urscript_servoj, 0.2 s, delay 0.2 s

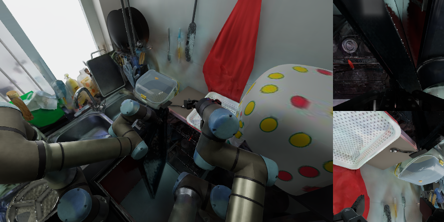R joints 64 -144 134 -137 -68 -14, 376 -228 617, 85 1 -52, -1 100 1, 88. L joints 37 -89 128 -165 -86 -6, 453 -35 374, 40 -41 -82, 71 71 0, 0. Camera -115 -70 1104, 66 -1 -75, -2 -100 0
servoj([1.1237, -2.5069, 2.3457, -2.3830, -1.1891, -0.2399]) # right
rq_move(0) # right
servoj([0.6530, -1.5498, 2.2357, -2.8762, -1.5066, -0.0973]) # left
rq_move(254) # left

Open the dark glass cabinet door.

servoj([0.6855, -1.5626, 2.2496, -2.8772, -1.5236, -0.0704]) # left
rq_move(255) # left
